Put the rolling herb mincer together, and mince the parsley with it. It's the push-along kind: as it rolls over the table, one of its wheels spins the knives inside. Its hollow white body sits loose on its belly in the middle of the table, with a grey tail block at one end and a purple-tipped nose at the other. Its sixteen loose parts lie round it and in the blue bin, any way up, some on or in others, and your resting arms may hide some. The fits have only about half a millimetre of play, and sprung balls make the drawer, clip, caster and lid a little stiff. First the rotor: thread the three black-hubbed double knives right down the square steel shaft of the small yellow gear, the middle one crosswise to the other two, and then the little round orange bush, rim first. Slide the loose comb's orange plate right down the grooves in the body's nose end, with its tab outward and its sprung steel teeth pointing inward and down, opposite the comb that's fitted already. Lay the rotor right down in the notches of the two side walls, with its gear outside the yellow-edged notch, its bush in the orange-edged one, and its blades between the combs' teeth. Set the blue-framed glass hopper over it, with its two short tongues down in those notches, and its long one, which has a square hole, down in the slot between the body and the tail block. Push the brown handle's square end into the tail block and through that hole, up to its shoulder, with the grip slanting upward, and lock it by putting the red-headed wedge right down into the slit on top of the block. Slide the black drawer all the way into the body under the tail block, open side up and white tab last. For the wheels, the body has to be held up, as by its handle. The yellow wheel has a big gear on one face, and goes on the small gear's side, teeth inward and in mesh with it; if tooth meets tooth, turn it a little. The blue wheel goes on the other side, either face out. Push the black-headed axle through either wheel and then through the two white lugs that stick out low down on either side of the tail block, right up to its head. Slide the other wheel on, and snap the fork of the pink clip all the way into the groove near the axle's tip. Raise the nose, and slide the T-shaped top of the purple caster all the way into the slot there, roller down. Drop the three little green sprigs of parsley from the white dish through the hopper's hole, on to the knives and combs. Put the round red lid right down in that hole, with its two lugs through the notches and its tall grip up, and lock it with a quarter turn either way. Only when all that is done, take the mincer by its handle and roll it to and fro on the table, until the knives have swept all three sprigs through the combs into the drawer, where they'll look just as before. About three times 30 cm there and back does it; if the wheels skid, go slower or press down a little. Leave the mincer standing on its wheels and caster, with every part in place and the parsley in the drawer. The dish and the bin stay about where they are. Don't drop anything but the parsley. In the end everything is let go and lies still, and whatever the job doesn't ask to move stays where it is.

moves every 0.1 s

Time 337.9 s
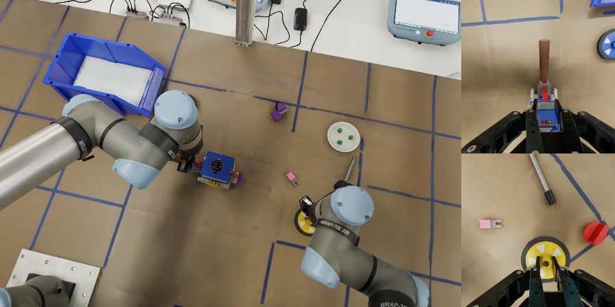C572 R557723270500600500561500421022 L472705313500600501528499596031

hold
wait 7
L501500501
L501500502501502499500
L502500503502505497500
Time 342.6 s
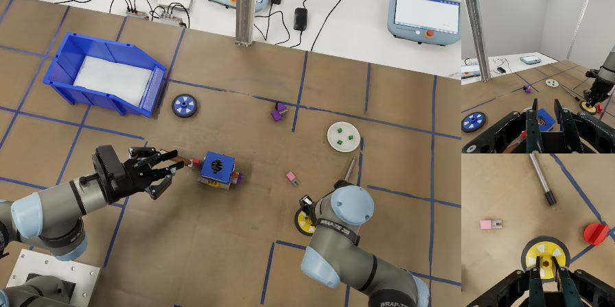C572 R557723270500600500561500421022 L469668301582534546553483417031

R485498510495501508490
R478496514492502512490
R471493518490502515490
R464490521487503518490
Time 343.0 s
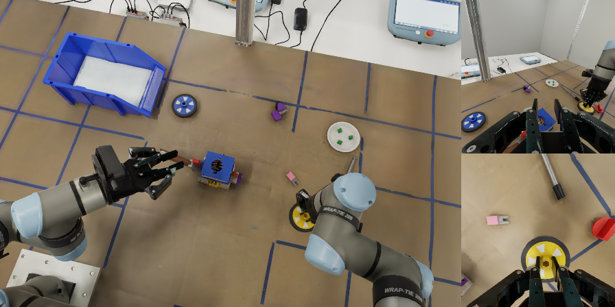C572 R552722273491599495560501420022 L469668301582534546553483417031

R457486523485504520490
R451481524482505522490
R446476525480506524490
R441471526477508524490
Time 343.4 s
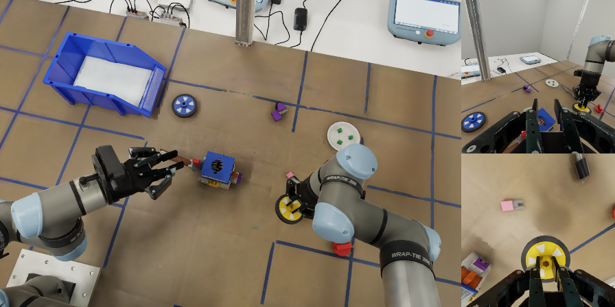C572 R541718279473595482556500417022 L469668301582534546553483417031

R438465527475509525490
R435459527473510524490
R433454528471511524490
R432449528469512523490
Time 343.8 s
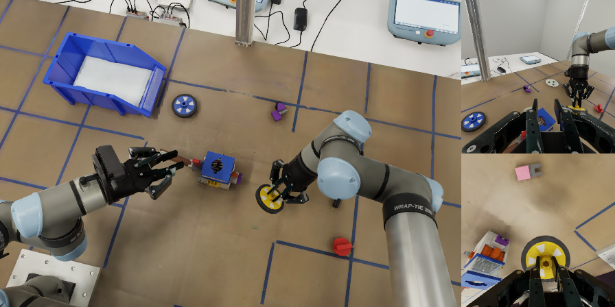C572 R525709286453581465551493414022 L469668301582534546553483417031

R431445529467512521490
R432442529466513520490
R434441530466513518490
R436441531465513516490
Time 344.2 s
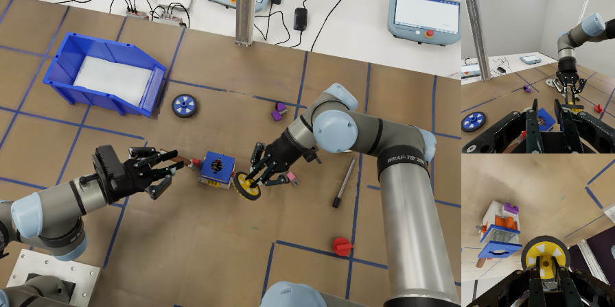C572 R509696293436560451544477413022 L469668301582534546553483417031

R439442531466513514490
R442445531467512511490
R446448530468511509490
R450453529470510508490
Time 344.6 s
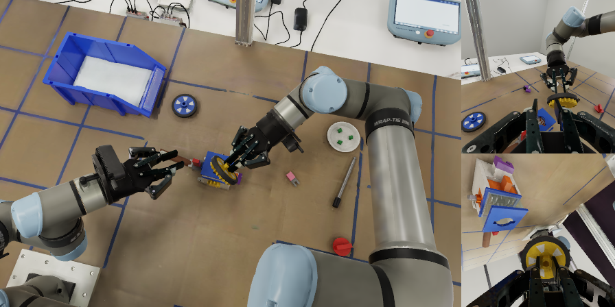C572 R495682300426538445539457418022 L469668301582534546553483417031

R455458527472509506490
R461464524475508505490
R467470521479507504490
R474476516483506502490
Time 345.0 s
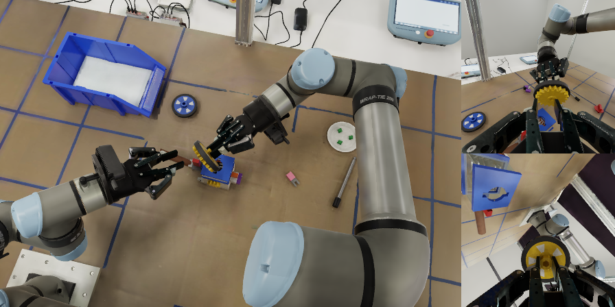C572 R485673306421523444536443426022 L469668301582534546553483417031

R481483512488504502490
R488489508492503501490
R493494504495502501490
R497497502
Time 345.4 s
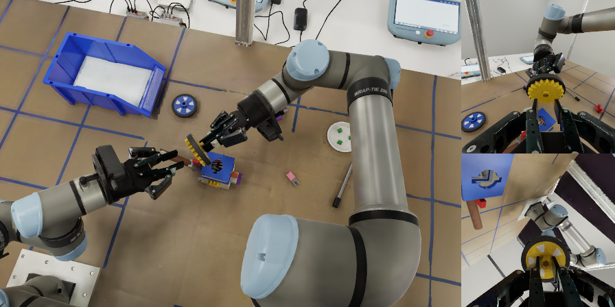C572 R481670308419518444534437430022 L469668301582534546553483417031

hold
hold
hold
hold
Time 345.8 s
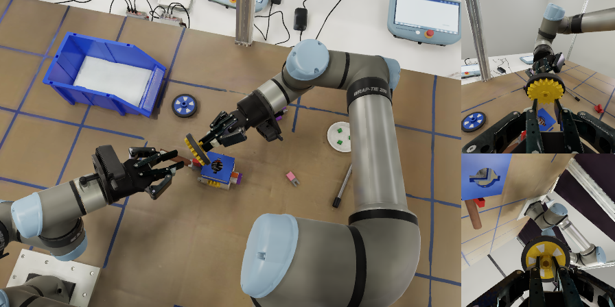C572 R481669308418517445534437431022 L469668301582534546553483417031

L502501501499500499540
L504502502498501498540
L506503503496501497540
L507503504496501497540
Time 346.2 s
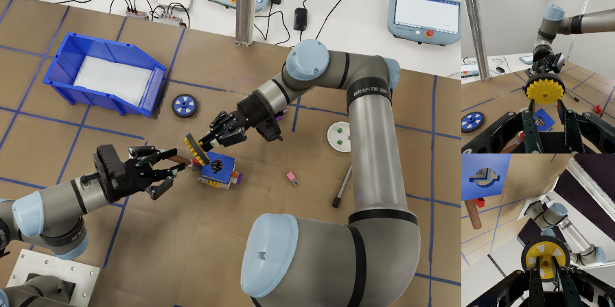C572 R481669308418517445534436431022 L469668301583533545553481417049

L508503505495501496540
L508503505495501496531
L508504505495501496517
L508504505495501496516
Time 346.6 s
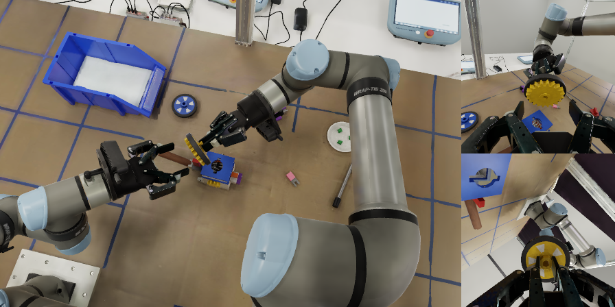C572 R481669308418517445534436431022 L471669302584532543551476418081

L506503504496501497510
L504502503497501498500
L505502503
L506503503
